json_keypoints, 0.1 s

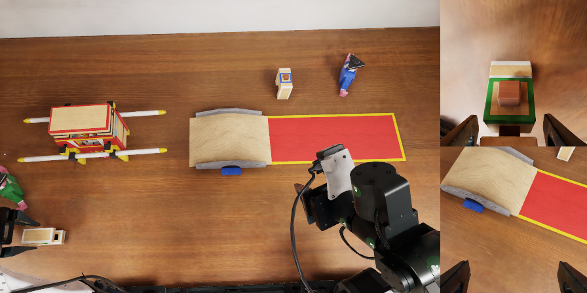R 215 -157 207, 62 26 -74, 38 -92 -1, 65. L 148 453 52, 0 -50 -87, 100 3 -2, 49. Camera 66 30 793, 36 -1 -93, -3 -100 0
{"right": {"points": [140.8, -189.0, 296.1, 198.5, -118.1, 207.4, 231.3, -196.9, 206.8]}, "left": {"points": [148.8, 513.5, 155.5, 182.8, 454.5, 50.9, 114.0, 452.4, 52.3]}}

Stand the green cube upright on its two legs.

{"right": {"points": [140.8, -188.9, 296.0, 198.5, -117.9, 207.4, 231.5, -196.9, 206.9]}, "left": {"points": [147.9, 513.6, 157.0, 182.4, 452.8, 53.4, 112.4, 450.7, 55.0]}}
